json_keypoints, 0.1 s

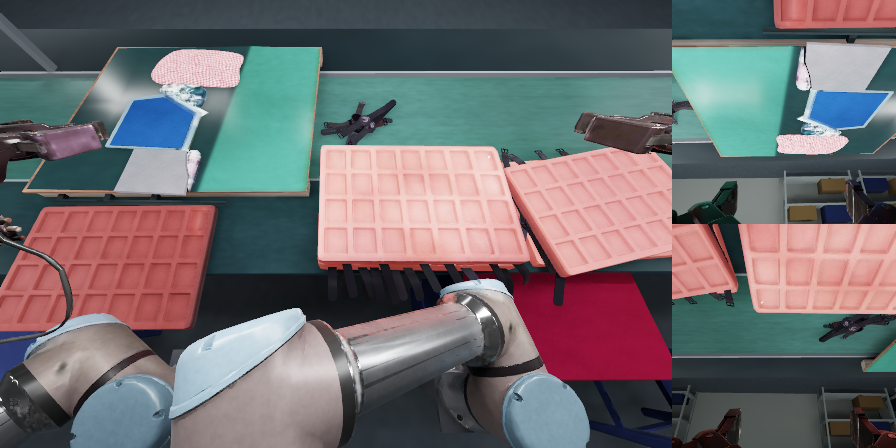R 376 -375 409, 84 1 -54, 0 100 1, 87. L 376 365 398, 82 2 -57, -1 100 3, 87. Camera 120 0 649, 40 0 -91, -1 -100 0
{"right": {"points": [274.9, -376.0, 474.0, 376.2, -428.7, 408.7, 376.0, -321.3, 410.2]}, "left": {"points": [278.0, 362.4, 466.5, 376.0, 418.8, 399.6, 376.6, 311.6, 396.0]}}

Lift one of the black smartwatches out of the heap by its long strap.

{"right": {"points": [280.7, -376.2, 469.0, 382.7, -427.6, 403.7, 381.1, -320.2, 405.2]}, "left": {"points": [285.2, 355.5, 462.2, 383.6, 411.0, 395.0, 382.8, 303.9, 390.8]}}
